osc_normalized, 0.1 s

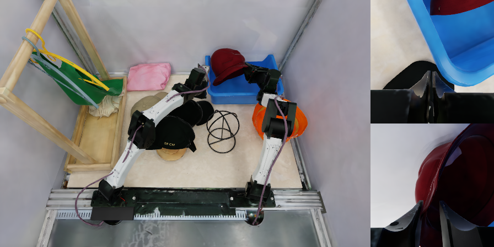R 642 -343 183, 96 26 -11, -18 27 -95, 25. L 525 -118 113, 66 -45 -60, -42 -88 20, 0. Camera -166 -38 983, 50 2 -87, 1 -100 -2

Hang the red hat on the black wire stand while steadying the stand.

[0.004, 0.012, 0.000, -0.007, 0.003, -0.023, 0.89, 0.000, 0.000, 0.000, 0.000, 0.000, 0.000, 1.00]
